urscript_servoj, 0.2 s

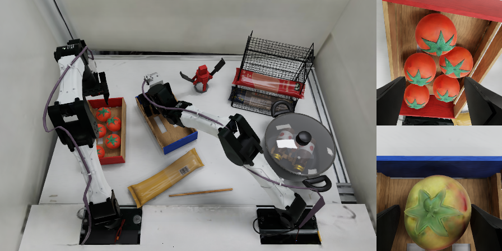R joints 50 147 120 -5 18 10, 468 178 44, 75 42 -51, 49 -87 1, 79. L joints 13 129 127 -83 0 -4, 412 396 121, 9 2 -100, 28 -96 1, 69. Camera -155 46 951, 49 -1 -87, 0 -100 1
servoj([0.8718, 2.5581, 2.0969, -0.0955, 0.3092, 0.1795]) # right
rq_move(26) # right
servoj([0.2231, 2.2457, 2.2239, -1.4431, -0.0057, -0.0657]) # left
rq_move(55) # left

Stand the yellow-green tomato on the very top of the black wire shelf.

servoj([0.8656, 2.5607, 2.0985, -0.0690, 0.2971, 0.1712]) # right
rq_move(28) # right
rq_move(58) # left
